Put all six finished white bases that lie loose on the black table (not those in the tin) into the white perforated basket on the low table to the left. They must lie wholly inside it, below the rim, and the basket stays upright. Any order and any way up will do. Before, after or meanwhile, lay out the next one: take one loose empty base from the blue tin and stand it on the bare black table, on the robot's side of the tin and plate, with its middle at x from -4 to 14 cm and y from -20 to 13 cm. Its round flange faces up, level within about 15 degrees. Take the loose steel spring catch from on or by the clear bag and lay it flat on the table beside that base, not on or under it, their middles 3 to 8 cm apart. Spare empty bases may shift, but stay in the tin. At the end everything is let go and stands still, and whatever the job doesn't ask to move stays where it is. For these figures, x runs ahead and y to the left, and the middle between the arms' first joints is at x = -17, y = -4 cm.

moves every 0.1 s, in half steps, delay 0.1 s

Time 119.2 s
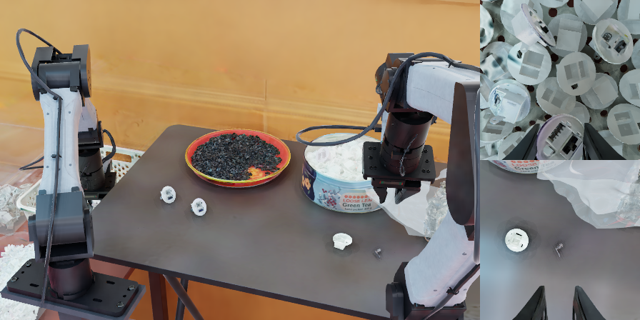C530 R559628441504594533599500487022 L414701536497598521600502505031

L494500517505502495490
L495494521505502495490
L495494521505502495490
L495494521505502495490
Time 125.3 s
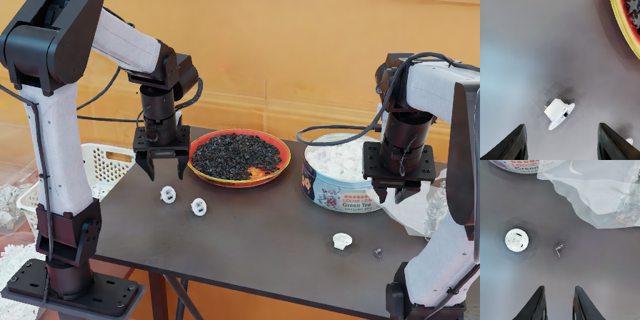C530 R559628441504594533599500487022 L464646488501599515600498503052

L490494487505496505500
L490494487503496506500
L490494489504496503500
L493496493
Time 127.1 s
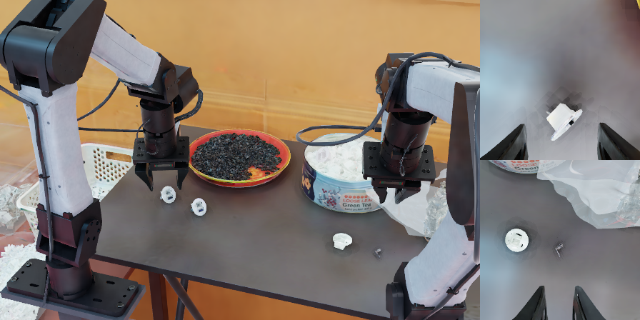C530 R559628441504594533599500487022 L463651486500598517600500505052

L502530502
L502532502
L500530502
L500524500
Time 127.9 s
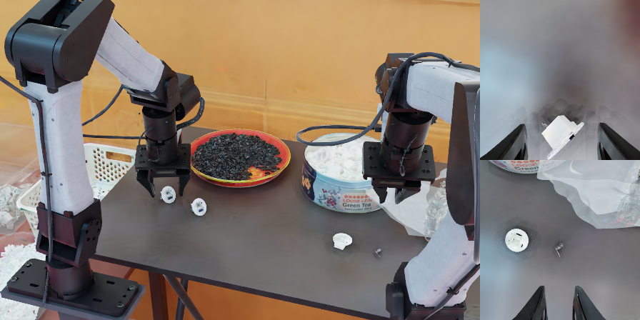C530 R559628441504594533599500487022 L464655487499599517600500505052

L500510500
L500506502
hold
hold
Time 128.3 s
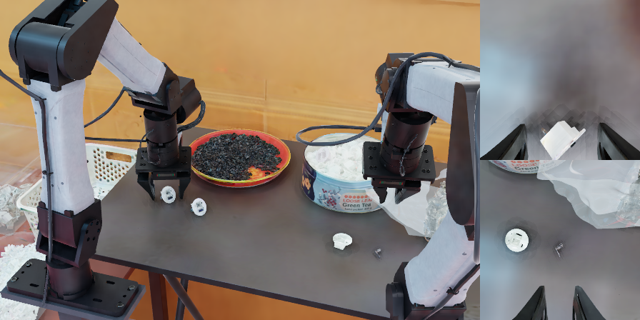C530 R559628441504594533599500487022 L464656487499599516600500505052

hold
hold
L500500502500500500460
L500500500500500500460
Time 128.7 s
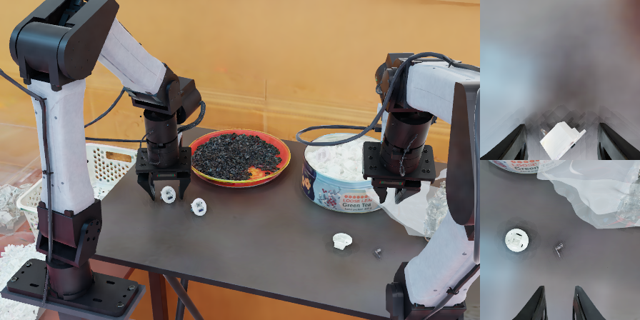C530 R559628441504594533599500487022 L464657487499599515600501505042

L500498502500500500476
L500498502500500500478
L500498502500500500478
L500498502500500500478
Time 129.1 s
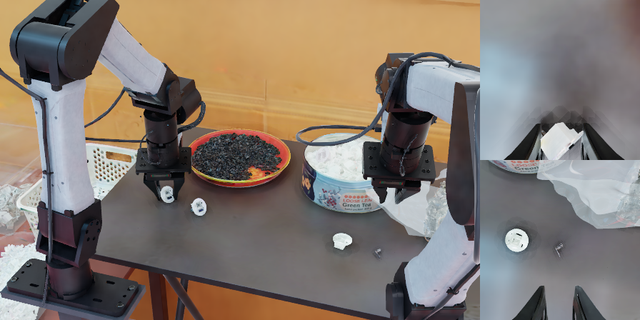C530 R559628441504594533599500487022 L464657487499599515600501505029

L493466505
L487434512502500500490
L472422534508502497490
L457420558513502494490
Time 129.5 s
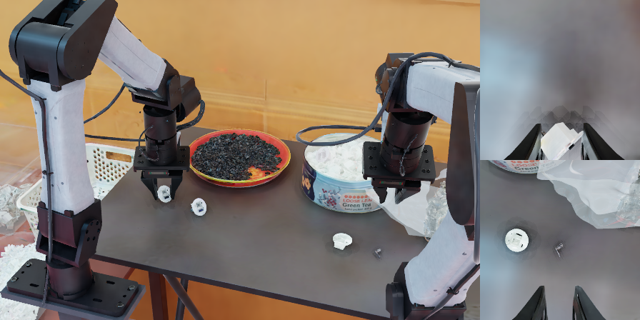C530 R559628441504594533599500487022 L462654486497599512600503505029

L453436555512504496490
L448458551508508497490
L444472552508510497490
L444480550505510495490
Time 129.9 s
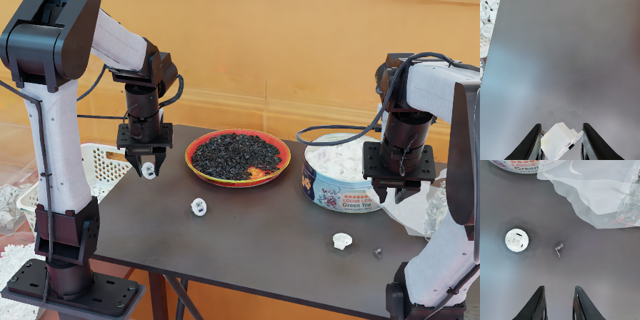C530 R559628441504594533599500487022 L453646494497599516600502508029

L446490548501510496490
L444494552501510496490
L441494556503510496490
L439492559505512495490
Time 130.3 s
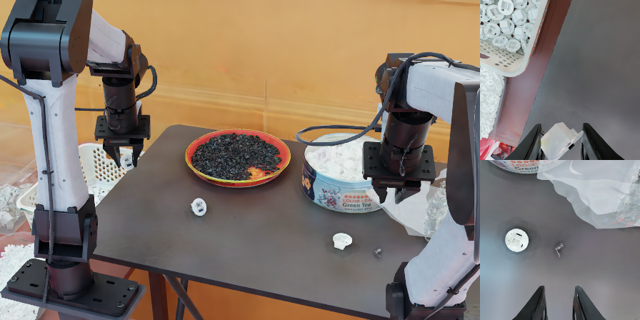C530 R559628441504594533599500487022 L441646501496599516600503509029

L440492563505512495490
L440492563505512495490
L462490547505510493490
L462494545505510493490
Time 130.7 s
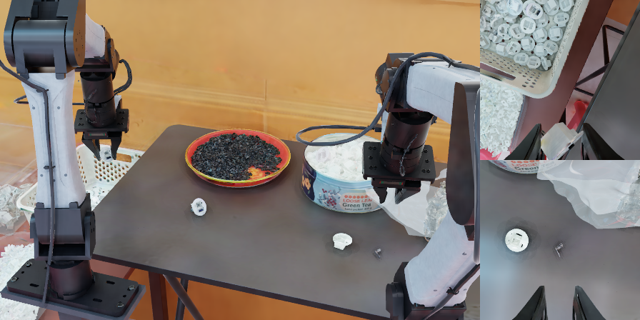C530 R559628441504594533599500487022 L430647510495598517600503508029

L456494550505510493490
L447498554505508495490
L444506552505508495490
L445514554505508495490
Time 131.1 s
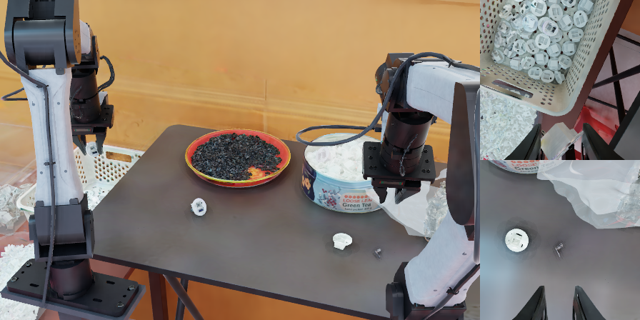C530 R559628441504594533599500487022 L422648516496598518600503508029

L456512546505508495490
L458522546505508495490
L458530548507508495490
L463528543507508495490
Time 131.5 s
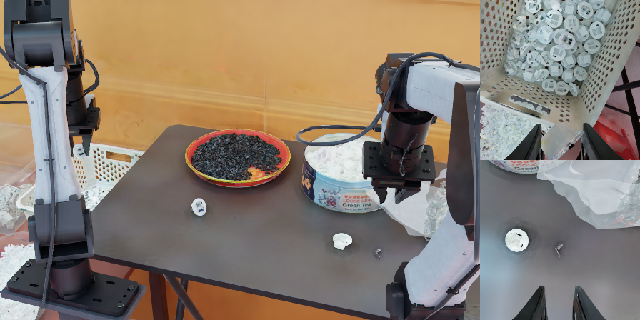C530 R559628441504594533599500487022 L412653523496598518600503507029

L468540534505506493490
L473548536507506495490
L476546533507506495490
L481556523503506494490
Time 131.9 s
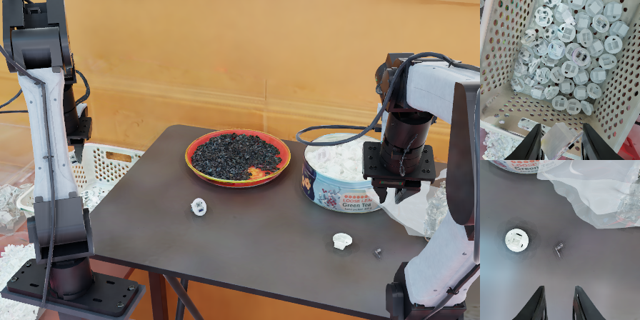C530 R559628441504594533599500487022 L406662528496598519600503506029

L483562524505506493490
L485564526507506495490
L490570517505504495490
L494572513503504494490
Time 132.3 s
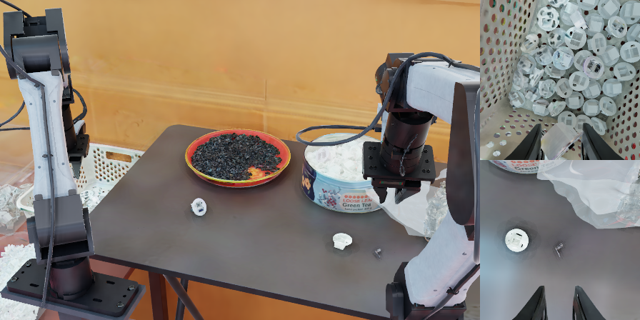C530 R559628441504594533599500487022 L403674531496598521600503506029

L497572504501504494490
L496576503501504494490
L497570504503504494490
L498564500501504494490
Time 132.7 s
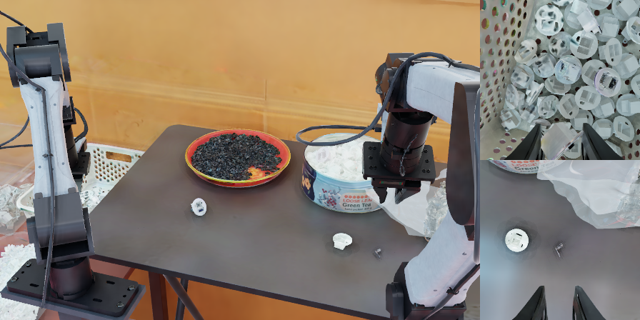C530 R559628441504594533599500487022 L402684532496597522600503506029

L502544498501504494490
L502532502501504494490
L501528504503504494490
L501530504503504494490
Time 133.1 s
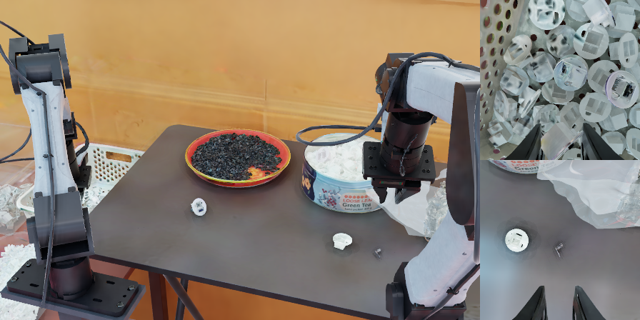C530 R559628441504594533599500487022 L401694532496598522600503505029

L501528504501504494490
L501520506503504494490
L500516512505504495490
L500514514505504495490
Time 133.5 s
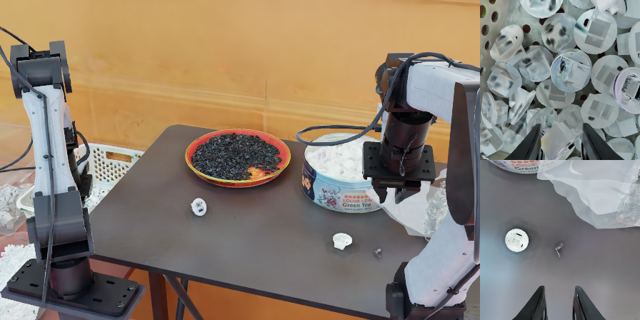C530 R559628441504594533599500487022 L402699530497598521600502505029

L499514510503502496490
L499514510503502496490
L498506512505502495490
L498500514505502495490
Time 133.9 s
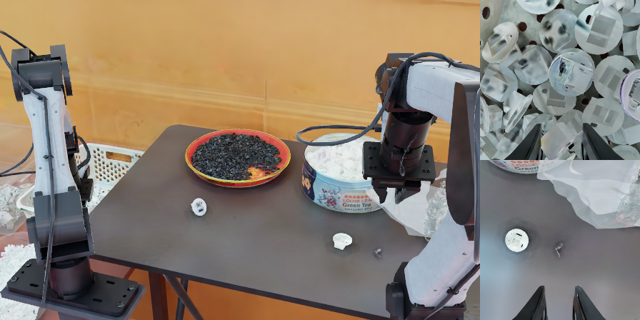C530 R559628441504594533599500487022 L402702530497598520600502505029

L498496514505502495490
L498496514505502495490
L500498512505502495490
L500498512505502495490
L499498510503502496490
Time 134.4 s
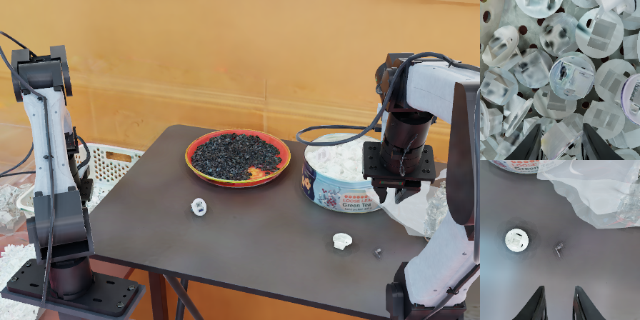C530 R559628441504594533599500487022 L401702531498598522600501505029

L501498506
hold
hold
hold
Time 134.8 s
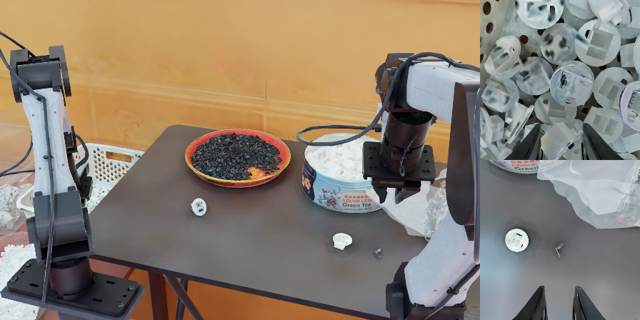C530 R559628441504594533599500487022 L401701532499597523600500505029

hold
hold
L500502498498500500514
L500502498498500500513
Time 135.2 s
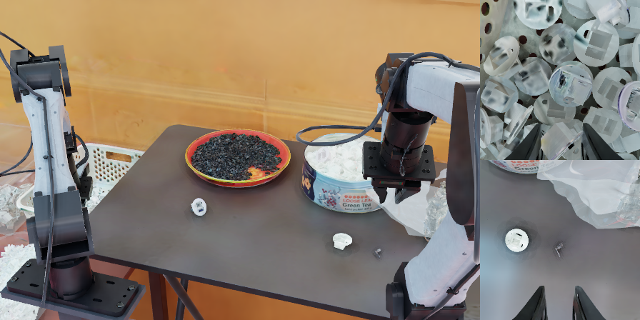C530 R559628441504594533599500487022 L401701532499597523600500504030

L500502498500500500511
hold
hold
hold
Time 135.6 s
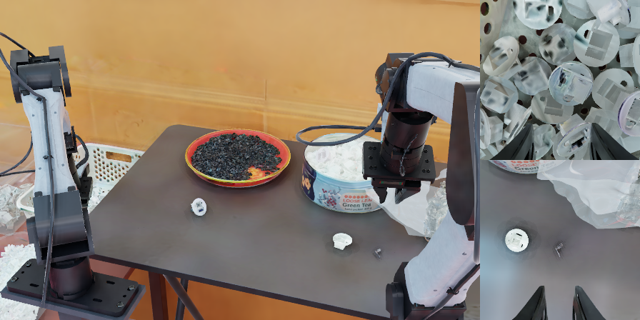C530 R559628441504594533599500487022 L401701532499597523600500504041

L500470498
L500442498
L502408500
L500372512506500503500
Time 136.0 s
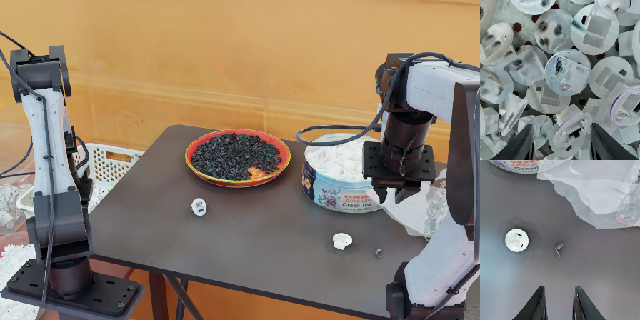C530 R559628441504594533599500487022 L402701530501598519600498504041

L499350520511500505505
L502348518511500505505
L509352509508500503505
L513354504506500503500
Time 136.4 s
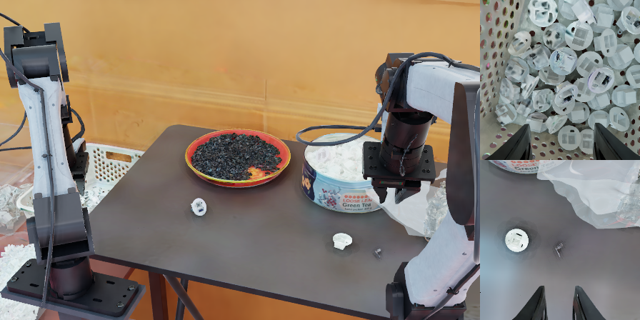C530 R559628441504594533599500487022 L402684530501598519600498504046

L521354503509500505500
L527352506511500507500
L540362501513498506505
L549374491513498506505
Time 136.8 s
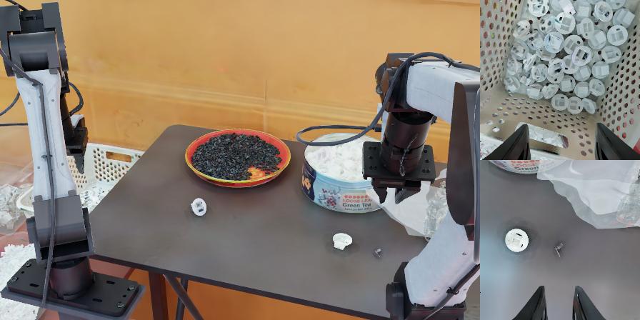C530 R559628441504594533599500487022 L406664526502599516600497503049

L557398476511496505500
L565424459504496503500
L549452461501494504500
L551464459501494504500
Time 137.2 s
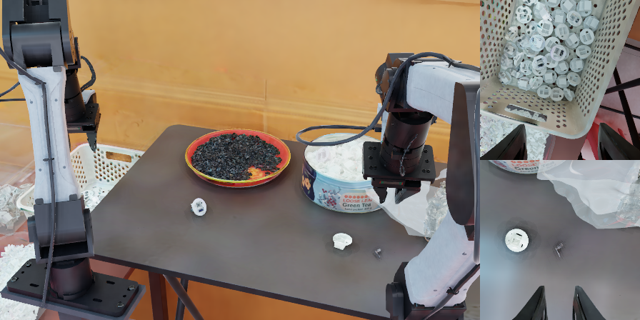C530 R559628441504594533599500487022 L415650523502598520600497502052

L556468452501494506500
L554468454503494506500
L556470454505494505500
L558476450503492506500
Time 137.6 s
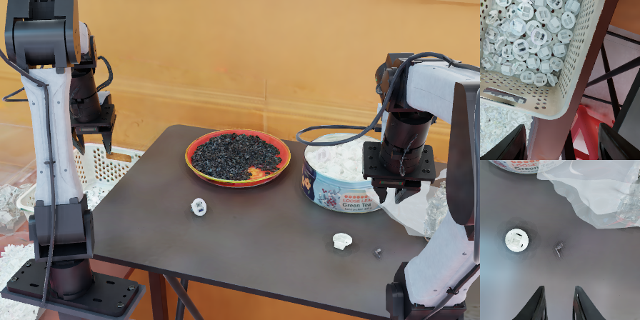C530 R559628441504594533599500487022 L424648516502598517600497501052

L562482447503494506500
L566482449505494505500
L564482447507492505500
L566482449507490505500
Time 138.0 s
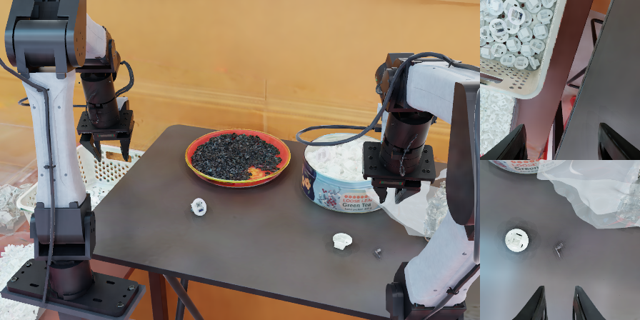C530 R559628441504594533599500487022 L436647507502599515600498500052

L542482466506490503500
L540484466506490503500
L547488457505490505500
L556486452505492505500
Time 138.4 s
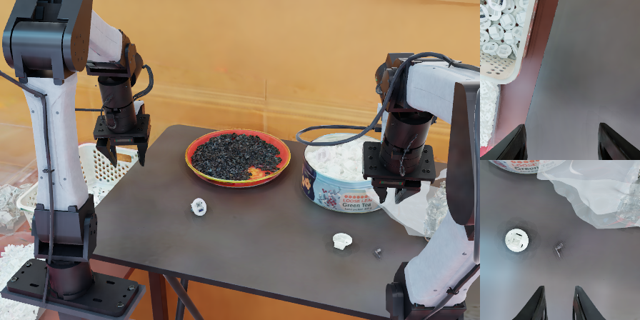C530 R559628441504594533599500487022 L445647501502599515600498501052

L558486452506492503500
L555488446504490503500
L546490451504490503500
L548490451504490503500
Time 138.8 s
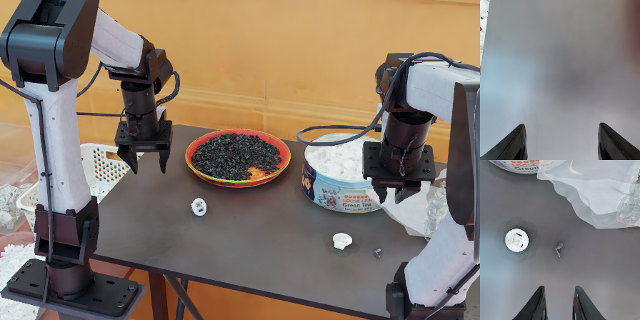C530 R559628441504594533599500487022 L456646494502599515600498500052

L550490449505490505500
L540490454505490505500
L539490457504488503500
L535490457504488503500
